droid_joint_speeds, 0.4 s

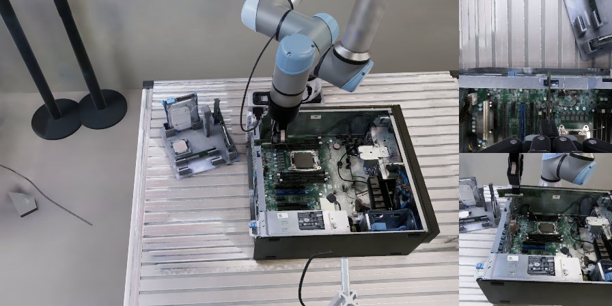R joints 51 -102 115 -104 -91 -128, 391 -154 252, 0 -4 -100, -100 3 0, 2. Camera 1026 -316 1158, -55 3 -83, 6 100 0

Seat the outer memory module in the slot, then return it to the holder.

[-0.01, 0.01, -0.03, 0.02, 0.00, -0.01, 1.00]
